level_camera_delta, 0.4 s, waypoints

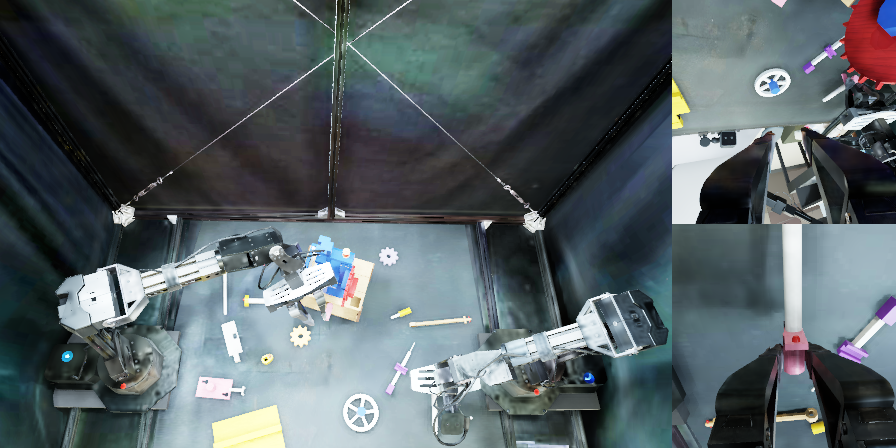R 271 1173 177, -1 100 1, -100 -1 -1, 15. L -8 998 282, 38 85 -35, 90 -25 36, 20. Camera 1231, 3 89 45, 100 -3 0

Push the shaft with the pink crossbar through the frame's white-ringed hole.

R499521499500500499485 L500500500500500500501
